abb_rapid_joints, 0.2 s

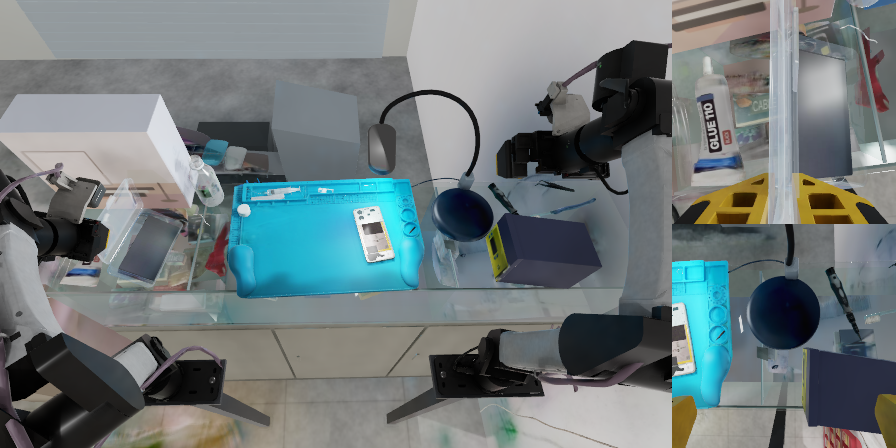R joints -12 77 97 -82 -6 -10, 280 -351 301, 47 2 -88, 1 -100 -2, 93. L joints 38 62 58 -60 19 46, 225 422 183, 51 1 -86, -16 -98 -11, 8. Camera -114 2 762, 52 -3 -85, -2 -100 2
T_ROB_R: MoveAbsJ [-11.9,77.3,96.9,-82.5,-6.3,-10.3], vmax, fine, tool0;
T_ROB_R: g_MoveTo 93.5;
T_ROB_L: MoveAbsJ [38.4,62.1,57.5,-60.2,18.6,45.5], vmax, fine, tool0;
T_ROB_L: g_MoveTo 7.5;

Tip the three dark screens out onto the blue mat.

T_ROB_R: g_MoveTo 94.0;
T_ROB_L: MoveAbsJ [32.2,53.3,60.5,-65.7,20.4,46.6], vmax, fine, tool0;
T_ROB_L: g_MoveTo 0.0;
